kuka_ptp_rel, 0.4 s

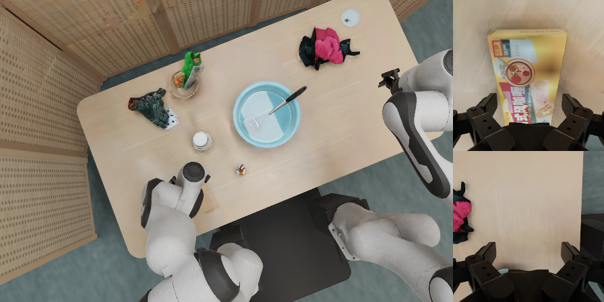R joints -7 -24 -12 -140 -6 117 30, 393 -393 322, 0 -1 -100, -100 0 0, 85. L joints 44 10 -30 -159 53 149 -26, 306 345 30, -19 29 -94, -82 -57 -1, 85. Camera 325 154 1329, 7 -2 -100, -32 -95 -1

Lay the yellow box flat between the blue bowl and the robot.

L: PTP_REL {A1 -0.21, A2 0.35, A3 0.43, A4 0.06, A5 0.64, A6 0.12, A7 -0.45}
L: GRIP(84.7)
